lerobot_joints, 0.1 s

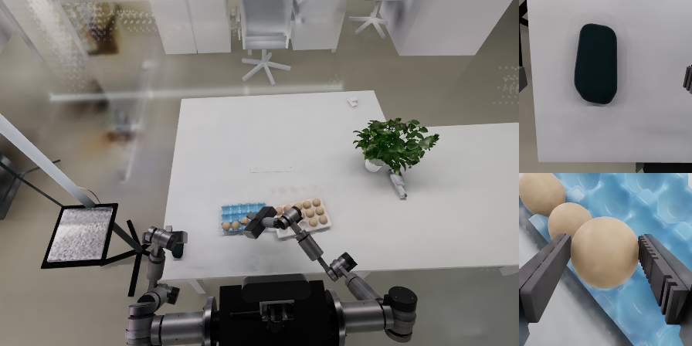R joints 141 -104 -122 -62 26 72 -12, 490 76 90, 41 50 -77, 76 -65 -1, 38. L joints -109 -83 108 -133 -10 134 -23, 388 400 143, 28 1 -96, -1 -100 -1, 92. Camera -96 46 1393, 55 -3 -83, -6 -100 0
{"right_j1.pos": 140.9, "right_j2.pos": -104.0, "right_j3.pos": -122.0, "right_j4.pos": -61.6, "right_j5.pos": 26.3, "right_j6.pos": 71.9, "right_j7.pos": -11.7, "right_grip.pos": 41, "left_j1.pos": -108.6, "left_j2.pos": -83.3, "left_j3.pos": 107.7, "left_j4.pos": -133.5, "left_j5.pos": -9.6, "left_j6.pos": 133.8, "left_j7.pos": -23.3, "left_grip.pos": 100}

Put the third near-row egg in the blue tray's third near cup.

{"right_j1.pos": 140.9, "right_j2.pos": -104.3, "right_j3.pos": -122.4, "right_j4.pos": -61.6, "right_j5.pos": 25.9, "right_j6.pos": 71.6, "right_j7.pos": -11.1, "right_grip.pos": 35, "left_j1.pos": -108.7, "left_j2.pos": -83.5, "left_j3.pos": 108.0, "left_j4.pos": -133.3, "left_j5.pos": -9.4, "left_j6.pos": 133.7, "left_j7.pos": -23.4, "left_grip.pos": 100}
